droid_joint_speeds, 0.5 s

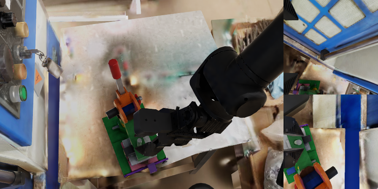R joints 29 -134 -13 -150 -114 8 -22, 323 -119 159, 34 36 -87, 75 -66 2, 28. L joints 136 39 -172 -118 -164 69 48, 265 234 528, 54 -9 -84, -16 -99 0, 108. Camera 169 35 1039, 26 -26 -93, -71 -71 0

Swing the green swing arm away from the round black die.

[0.02, -0.01, -0.02, 0.01, -0.01, 0.00, 0.00, 0.74, 0.00, 0.00, 0.00, 0.00, 0.00, 0.00, 0.00, 0.00]
